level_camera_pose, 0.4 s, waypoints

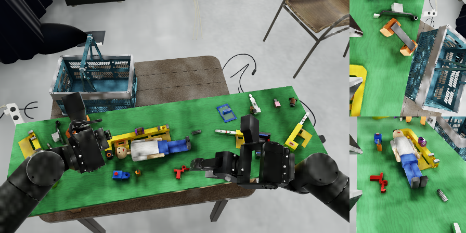R 72 699 288, -66 72 24, 73 68 -4, 53. L -236 703 382, -21 81 54, 92 -2 39, 58. Camera 937, 0 84 55, 100 0 0
R518675322434572524573568496053 L441676346479581554592498539058

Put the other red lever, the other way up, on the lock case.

R515676324435575514572554544062 L424676343479586546589498545058
